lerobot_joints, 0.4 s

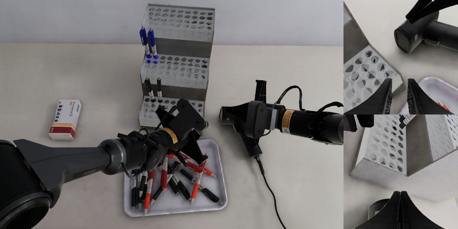R joints 0 115 -52 -81 -48 -8, 408 -124 106, 43 77 -47, 79 -7 61, 0. L joints -45 112 -55 -13 -13 21, 354 -30 103, 60 -51 -62, -74 -65 -17, 17. Camera 12 5 718, 52 4 -85, 4 -100 -2
{"right_j1.pos": 0.0, "right_j2.pos": 115.5, "right_j3.pos": -51.6, "right_j4.pos": -80.7, "right_j5.pos": -48.3, "right_j6.pos": -8.2, "right_grip.pos": 0, "left_j1.pos": -45.0, "left_j2.pos": 111.8, "left_j3.pos": -55.3, "left_j4.pos": -12.6, "left_j5.pos": -12.5, "left_j6.pos": 20.6, "left_grip.pos": 17}

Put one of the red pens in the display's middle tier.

{"right_j1.pos": -1.5, "right_j2.pos": 112.8, "right_j3.pos": -51.9, "right_j4.pos": -82.9, "right_j5.pos": -51.0, "right_j6.pos": -6.4, "right_grip.pos": 0, "left_j1.pos": -47.6, "left_j2.pos": 110.5, "left_j3.pos": -60.0, "left_j4.pos": -4.6, "left_j5.pos": 4.8, "left_j6.pos": 24.3, "left_grip.pos": 21}
